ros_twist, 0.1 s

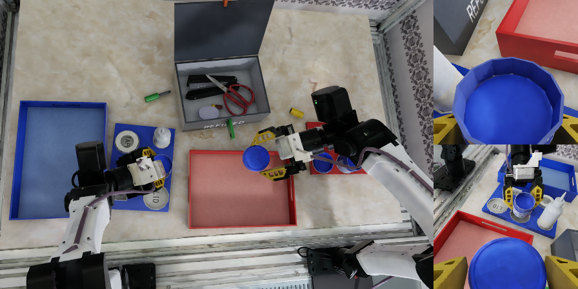R 263 -26 202, -19 87 -45, 95 27 12, 59. L 270 200 43, 33 -76 -56, -94 -32 -11, 56. Camera 153 202 860, 20 -19 -96, -5 -98 19

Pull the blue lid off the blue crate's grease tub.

right_twist: {linear: {x: 0.000, y: 0.000, z: 0.000}, angular: {x: 0.00, y: 0.00, z: 0.00}}
right_gripper: {position: 0.019}
left_twist: {linear: {x: 0.000, y: 0.000, z: 0.000}, angular: {x: 0.00, y: 0.00, z: 0.00}}
left_gripper: {position: 0.015}
